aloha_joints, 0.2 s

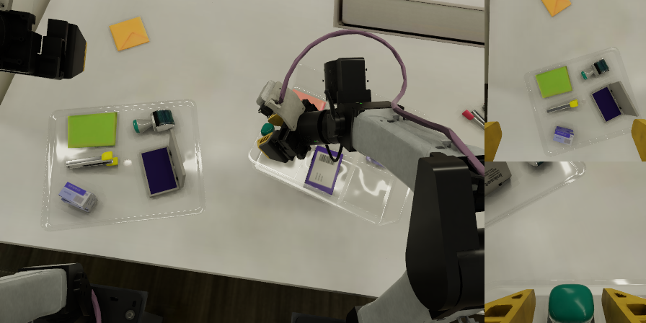R joints 13 101 56 -18 -38 -50, 347 -46 69, 21 68 -70, 95 -30 -1, 47. L joints 13 76 98 -83 7 11, 276 272 317, 49 -1 -87, -1 -100 1, 94. Camera -10 -9 707, 41 1 -91, 13 -99 5
[0.223, 1.334, 1.709, -1.443, 0.117, 0.193, 1.00, 0.233, 1.769, 0.984, -0.316, -0.657, -0.866, 0.50]

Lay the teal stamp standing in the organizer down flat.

[0.223, 1.334, 1.709, -1.443, 0.117, 0.193, 1.00, 0.232, 1.772, 0.986, -0.308, -0.655, -0.866, 0.48]
